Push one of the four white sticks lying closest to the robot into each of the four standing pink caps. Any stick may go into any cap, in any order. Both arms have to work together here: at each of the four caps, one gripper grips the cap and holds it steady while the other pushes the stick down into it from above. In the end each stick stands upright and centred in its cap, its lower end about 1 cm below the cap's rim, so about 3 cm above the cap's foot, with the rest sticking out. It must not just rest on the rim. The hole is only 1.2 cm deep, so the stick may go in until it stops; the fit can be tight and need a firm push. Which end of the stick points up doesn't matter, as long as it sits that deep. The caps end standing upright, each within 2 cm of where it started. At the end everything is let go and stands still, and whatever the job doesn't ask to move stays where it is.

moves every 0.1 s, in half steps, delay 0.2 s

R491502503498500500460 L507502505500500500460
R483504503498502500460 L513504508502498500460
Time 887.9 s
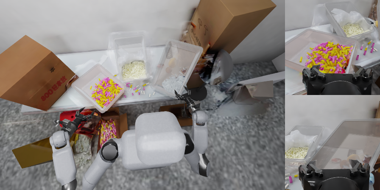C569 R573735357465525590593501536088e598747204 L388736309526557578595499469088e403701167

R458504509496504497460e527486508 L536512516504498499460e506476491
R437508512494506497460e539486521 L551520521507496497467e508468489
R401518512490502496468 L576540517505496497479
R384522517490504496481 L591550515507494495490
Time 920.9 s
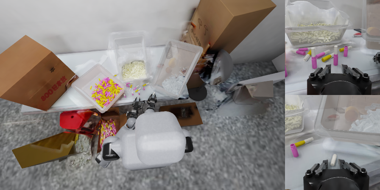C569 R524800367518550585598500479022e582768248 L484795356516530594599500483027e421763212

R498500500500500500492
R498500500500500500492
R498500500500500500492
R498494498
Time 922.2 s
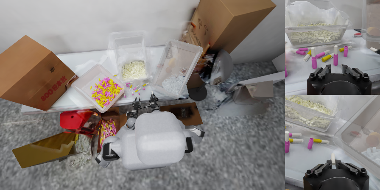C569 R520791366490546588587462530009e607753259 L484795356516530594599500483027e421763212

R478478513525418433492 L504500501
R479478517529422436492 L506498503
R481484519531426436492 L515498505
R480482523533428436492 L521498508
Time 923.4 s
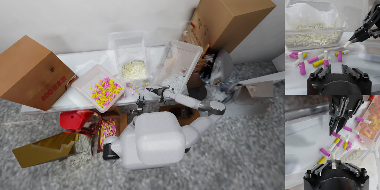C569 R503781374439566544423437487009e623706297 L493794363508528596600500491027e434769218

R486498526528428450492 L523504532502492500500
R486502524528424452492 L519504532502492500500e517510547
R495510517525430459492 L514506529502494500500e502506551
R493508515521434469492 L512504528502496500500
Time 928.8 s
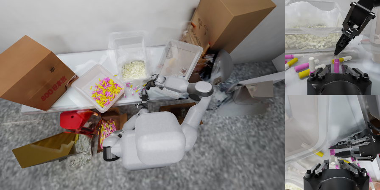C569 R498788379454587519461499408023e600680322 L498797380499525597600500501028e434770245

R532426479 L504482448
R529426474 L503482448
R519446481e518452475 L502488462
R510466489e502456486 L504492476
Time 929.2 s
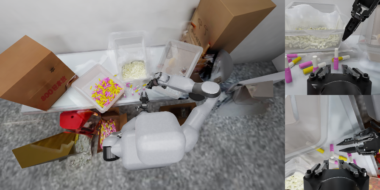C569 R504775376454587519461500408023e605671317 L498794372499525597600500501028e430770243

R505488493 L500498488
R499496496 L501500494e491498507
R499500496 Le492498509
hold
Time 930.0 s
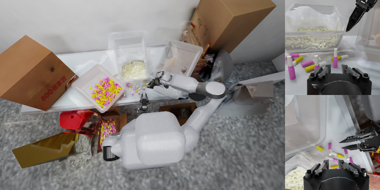C569 R506770374454587519461500408023e607665314 L499793368499525597600500501028e428769241

hold
hold
hold
hold
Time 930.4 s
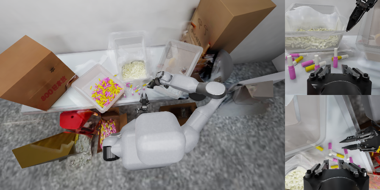C569 R506769374454587519461500408023e607665314 L499793368499525597600500501028e427769241

hold
hold
hold
hold
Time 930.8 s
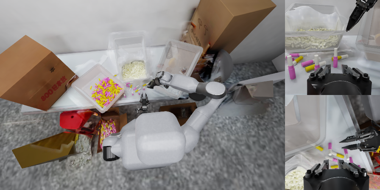C569 R506769374454587519461500408023e607665314 L499793368499525597600500501028e427769241

hold
hold
hold
hold
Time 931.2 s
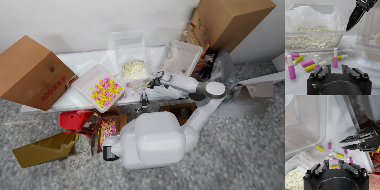C569 R506769374454587519461500408023e607665314 L499793368499525597600500501028e427769241

done
